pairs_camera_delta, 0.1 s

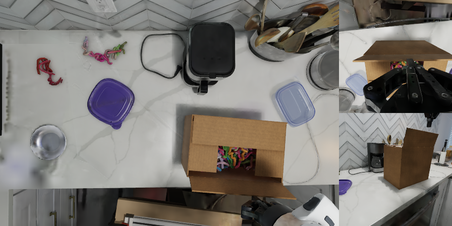R 218 224 602, -3 1 100, -100 -9 -3, 0. Camera 967, 3 -3 -100

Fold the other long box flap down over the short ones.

position x=-6 y=+41 z=+17 rotation rx=-0.8 ry=-0.1 rz=+0.2
